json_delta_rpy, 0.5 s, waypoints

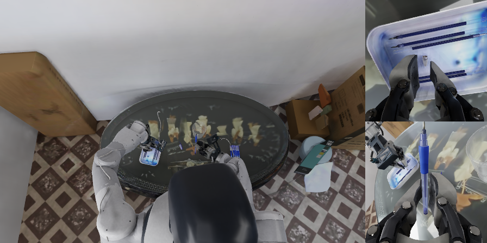R 431 -38 153, 57 77 -27, 60 -62 -51, 8. L 439 235 22, -9 -25 -97, -93 36 0, 14. Camera 19 53 1379, 41 0 -91, 3 -100 2

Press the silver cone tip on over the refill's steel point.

{"right": {"position": {"x": -0.1, "y": 0.1, "z": 0.2}, "rotation": {"roll": 0.1, "pitch": 0.0, "yaw": 0.0}, "grip": 0.00}, "left": {"position": {"x": -0.3, "y": 2.3, "z": -9.8}, "rotation": {"roll": 0.4, "pitch": 0.1, "yaw": -0.1}, "grip": 0.12}}
